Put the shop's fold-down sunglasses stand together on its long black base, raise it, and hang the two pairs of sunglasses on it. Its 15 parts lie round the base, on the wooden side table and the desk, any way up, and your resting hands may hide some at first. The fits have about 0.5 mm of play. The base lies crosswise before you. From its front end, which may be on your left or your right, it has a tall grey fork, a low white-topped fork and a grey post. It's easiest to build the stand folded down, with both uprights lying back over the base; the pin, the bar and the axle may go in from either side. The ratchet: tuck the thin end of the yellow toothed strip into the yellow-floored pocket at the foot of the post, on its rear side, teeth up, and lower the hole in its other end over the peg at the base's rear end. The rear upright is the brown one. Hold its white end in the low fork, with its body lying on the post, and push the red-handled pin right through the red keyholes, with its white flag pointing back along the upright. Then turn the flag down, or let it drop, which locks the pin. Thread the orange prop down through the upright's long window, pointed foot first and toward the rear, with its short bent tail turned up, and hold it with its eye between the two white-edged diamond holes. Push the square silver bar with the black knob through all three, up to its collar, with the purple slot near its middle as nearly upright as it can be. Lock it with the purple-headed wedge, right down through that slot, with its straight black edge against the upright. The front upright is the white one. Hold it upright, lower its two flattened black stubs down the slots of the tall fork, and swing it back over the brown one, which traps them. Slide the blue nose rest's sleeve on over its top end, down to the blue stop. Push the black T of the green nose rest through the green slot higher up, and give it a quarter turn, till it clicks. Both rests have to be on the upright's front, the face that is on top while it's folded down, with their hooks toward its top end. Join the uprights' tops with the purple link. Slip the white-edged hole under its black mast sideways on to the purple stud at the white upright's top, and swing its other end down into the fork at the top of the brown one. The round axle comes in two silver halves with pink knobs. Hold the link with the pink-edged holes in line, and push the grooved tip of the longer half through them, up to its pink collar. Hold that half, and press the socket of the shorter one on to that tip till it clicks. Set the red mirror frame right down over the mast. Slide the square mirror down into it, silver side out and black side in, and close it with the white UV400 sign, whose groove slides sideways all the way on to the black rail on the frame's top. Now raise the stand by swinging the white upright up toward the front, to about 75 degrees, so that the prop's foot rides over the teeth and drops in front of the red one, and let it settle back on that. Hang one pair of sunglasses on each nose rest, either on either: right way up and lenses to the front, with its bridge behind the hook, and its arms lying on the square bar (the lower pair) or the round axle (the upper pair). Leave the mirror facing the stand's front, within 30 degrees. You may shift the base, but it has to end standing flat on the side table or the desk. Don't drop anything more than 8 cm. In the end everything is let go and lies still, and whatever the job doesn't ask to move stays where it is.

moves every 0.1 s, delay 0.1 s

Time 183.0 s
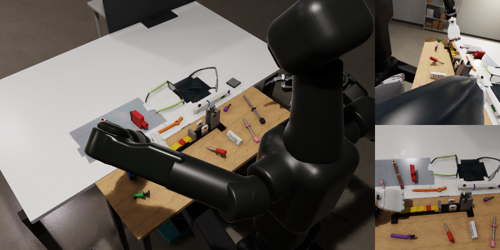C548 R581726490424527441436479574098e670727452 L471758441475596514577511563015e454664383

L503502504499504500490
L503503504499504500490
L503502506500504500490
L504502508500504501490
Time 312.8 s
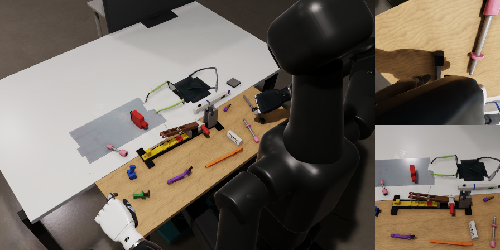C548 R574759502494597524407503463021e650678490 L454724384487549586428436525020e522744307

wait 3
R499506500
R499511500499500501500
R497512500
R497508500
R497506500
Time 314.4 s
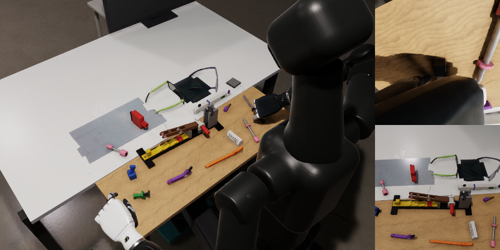C548 R573766502493597523407502463021e650685490 L454724384487549586428436525020e522744307

R498501499
R498501499
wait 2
R500501499500499500476
R500501499500499500476
R500500500500499500495
hold
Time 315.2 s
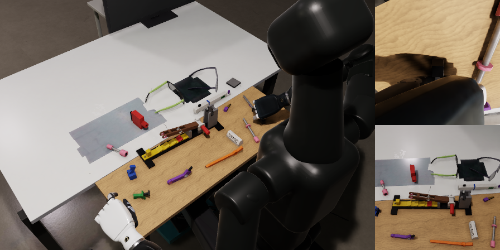C548 R573767502493597523407502462006e649684490 L454724384487549586428436525020e522744307

hold
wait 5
R497477500499500501499
R493455499
R479455502500499505499
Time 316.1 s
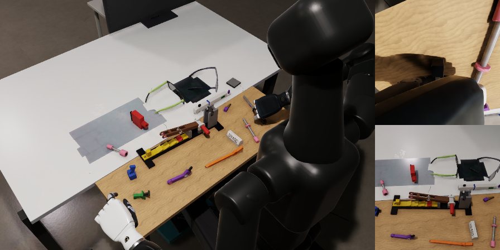C548 R572759501493598521408501461005e649682491 L454724384487549586428436525020e522744307

R468466501500497508499
R464478496498496508499
R476488495499497505499
R475486495499497505499
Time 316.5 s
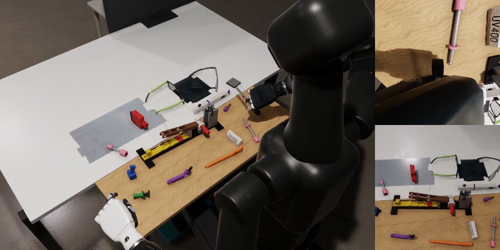C548 R562751500484597519410494457005e647678492 L454724384487549586428436525021e522744307

R472484493497496506499
R465480492497495508499
R464480490497495508499
R465480488497495508499
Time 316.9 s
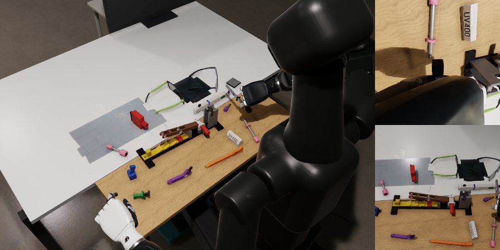C548 R550745496474596513414483453005e641679494 L454724384487549586428436525021e522744307

R465480488497495508499
R465481487496495508499
R466481486496495508499
R466481484496495508499
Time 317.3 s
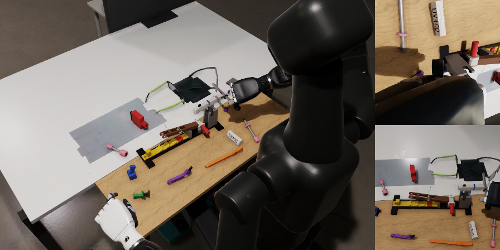C548 R539739492465594507418474449005e635680496 L454724384487549586428436525021e522744307

R467480483496495508499
R467480483495494508499
R468480482495494509499
R468481482495495509499
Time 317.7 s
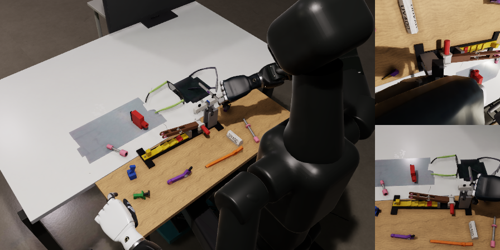C548 R526731485454589497427460445005e627682497 L454724384487549586428436525021e522744307

R469481480494495508499
R469481480494494508499
R470481479494494509499
R471482479493495510499
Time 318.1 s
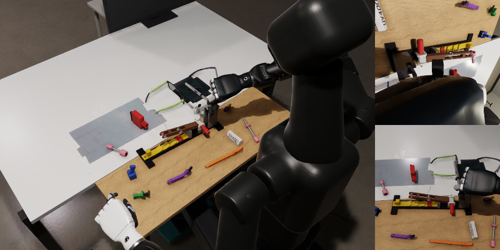C548 R514723477445582487436448443005e619685498 L454724384487549586428436525021e522744307

R474485480493495509499
R482490486495497505499
R486493488495498504499
R486492488495498505499
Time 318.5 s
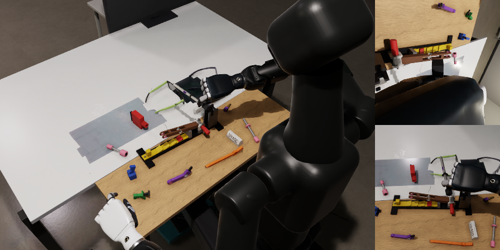C548 R508720472440577479443440444005e613688497 L454724384487549586428436525021e522744307

R487492490496498504499
R489494491496498503499
R491494493497498503499
R493495494497499503499
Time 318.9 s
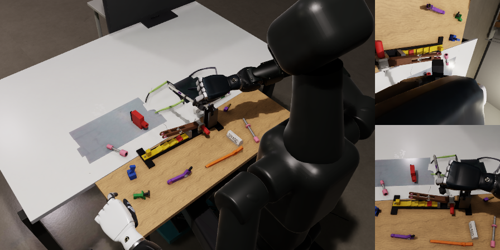C548 R504717469437573474447435445005e610689497 L454724384487549586428436525021e522744307

R494496494498499502499
R494496495498499502499
R493495495497499503499
R494496496497499502499
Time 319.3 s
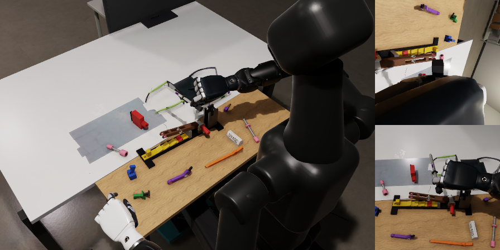C548 R502716467435570471450432446005e608691496 L454724384487549586428436525021e522744307

R497498497
R498499499
hold
hold
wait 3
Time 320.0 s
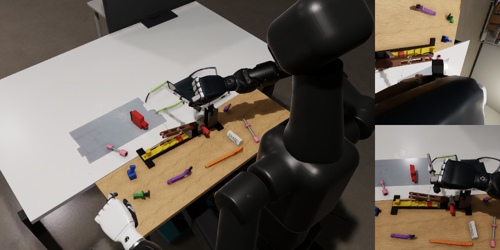C548 R501715466435570470451432446005e607691496 L454724384487549586428436525021e522744307

hold
hold
L500500500501500500522
L500500500500500500522
L501500500500500500512
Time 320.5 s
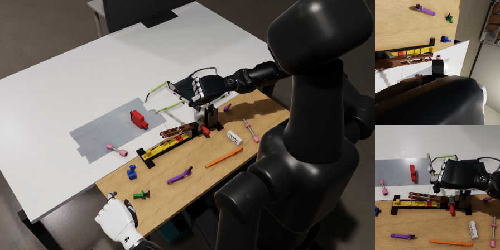C548 R501715466435570470451431447005e607691496 L454724384487549586428436525038e522745307

L500500500500500500505
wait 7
L501500502e499500501
L502500509498502503500e496501503
L504501518497504507500e492503506
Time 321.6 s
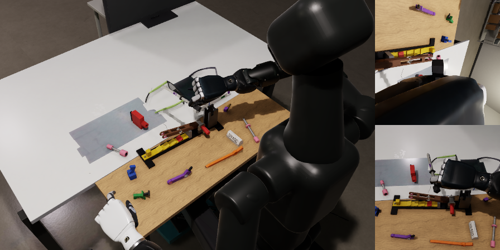C548 R501715466435570470451431447005e607691496 L454725385486550586428436526039e522745308

L508499528495506512500e487504509
L512497537494509515500e482504512
L516494543494511518500e478504514
L520492546494512521500e475504516
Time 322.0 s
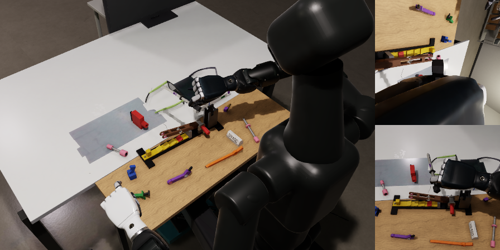C548 R501715466435570470451431447005e607691496 L458726399483555582447425540039e516747312

L525491548494513523500e474503517
L529489549495514525500e472502518
L533488547496515527500e472501520
L535487544496516527500e472500520
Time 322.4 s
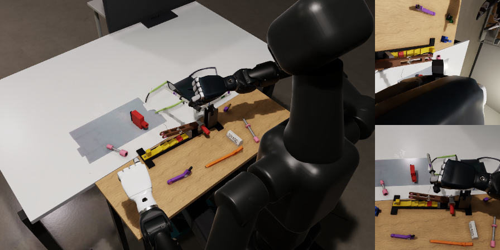C548 R501715466435570470451431447005e607691496 L468725415478556580479417552039e508748318

L536488540497515526500e472499520
L536488535498514526500e474498519
L535490529499513524500e477497517
L531491523500511521500e480496514
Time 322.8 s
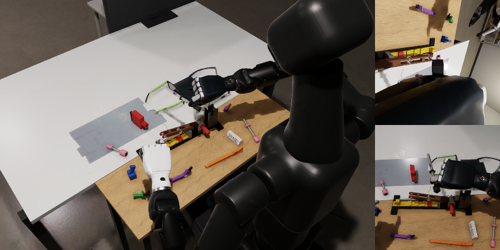C548 R501715466435570470451431447005e607691496 L481722428473551582517419556039e500748325

L526493517499509517500e483496512
L520495512499508513500e486497509
L512496507500505509500e491497506
L505498503500502504500e495498502
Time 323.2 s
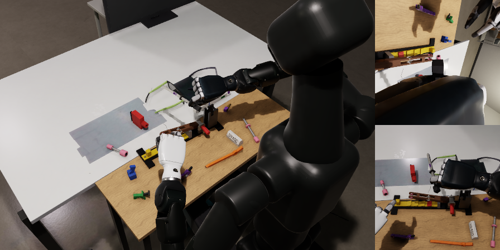C548 R501715466435570470451431447005e607691496 L488720433472547584537424554039e495747328

hold
hold
hold
hold
hold
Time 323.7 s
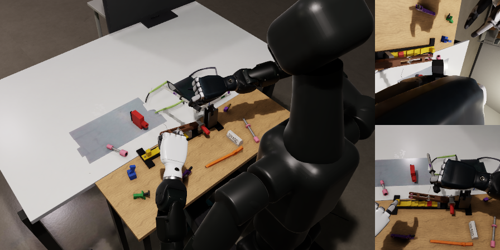C548 R501715466435570470451431447005e607691496 L489720433473546584538425554039e494747329

hold
L503498505501502500500e497500504
L514492519505506500500e490500517
L528485534508510499500e483500533
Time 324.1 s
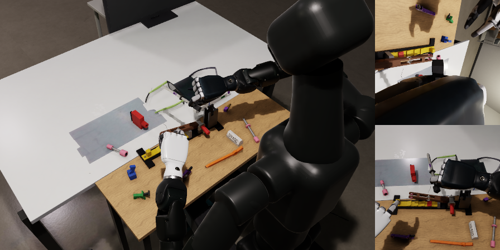C548 R501715466435570470451431447005e607691496 L491719436475544586540423551039e492746333

L539480543510514499500e478498546
L545477543511516501500e477495551
L542479536509514501500e481494547
L530485524506509501500e488495534
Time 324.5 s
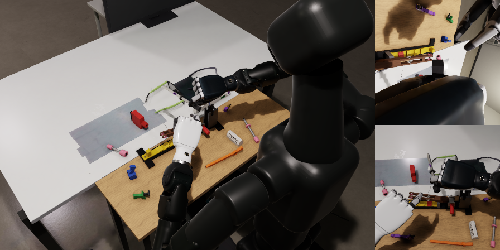C548 R501715466435570470451431447005e607691496 L506713450492534594548419534039e485745345

L515491512503504501500e495498518
L505496505
L501498502
hold
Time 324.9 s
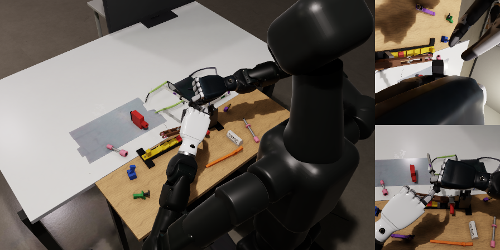C548 R501715466435570470451431447005e607691496 L510710453495531595550419530039e483744351

hold
hold
hold
hold
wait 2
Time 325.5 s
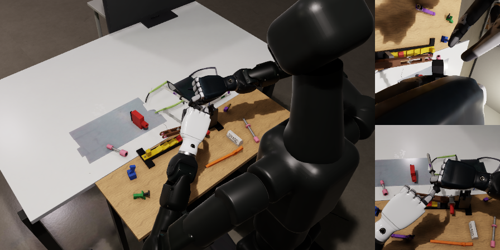C548 R501715466435570470451431447005e607691496 L510710453495531595550418530039e483744351

R500500500500500500529
R500500500500500500529
R501500500500500500516
R500500500500500500505
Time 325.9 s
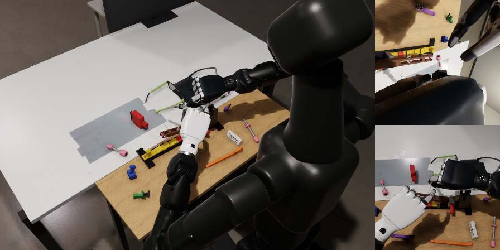C548 R501715466435570470451431447023e607691496 L510710453495531595550418530039e483744351

hold
hold
hold
hold
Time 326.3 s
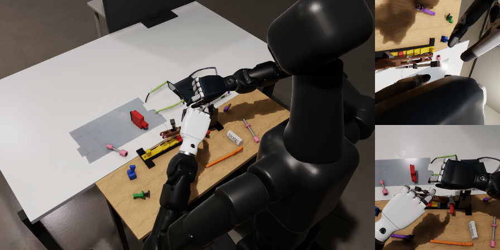C548 R501715466435570470451431447023e607691496 L510710453495531595550418530039e483744351

hold
hold
hold
hold
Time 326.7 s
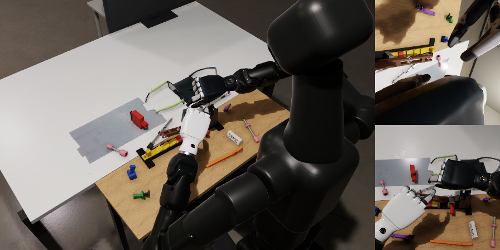C548 R501715466435570470451431447023e607691496 L510710453495531595550418530039e483744351

hold
hold
hold
R508480503
